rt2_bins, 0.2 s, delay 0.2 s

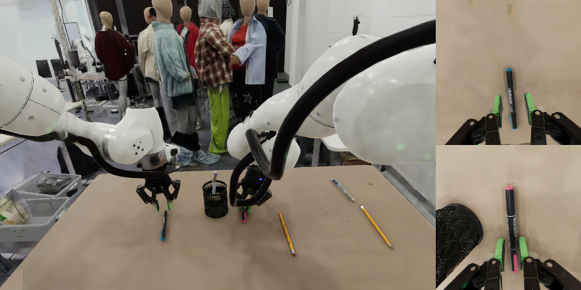R 535 -101 19, 0 34 -94, 0 -94 -34, 17. L 506 162 52, 0 -2 -100, 16 -99 2, 31. Camera -148 -82 579, 90 7 -43, 5 -100 -7

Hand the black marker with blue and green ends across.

0 128 128 128 128 128 128 177 128 128 128 128 128 128 159
